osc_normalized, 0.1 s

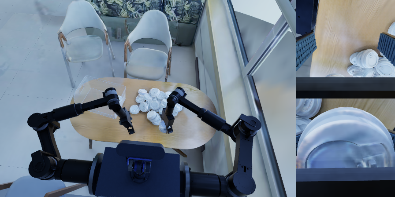R 408 -126 92, -1 0 -100, -89 -45 1, 81. L 366 100 159, 14 -20 -97, 93 35 6, 84. Camera -133 -24 1296, 54 3 -84, 9 -100 3

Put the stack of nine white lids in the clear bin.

[-0.010, 0.103, 0.000, 0.000, 0.000, 0.020, -0.81, 0.013, -0.134, -0.088, -0.021, 0.013, 0.076, -1.00]
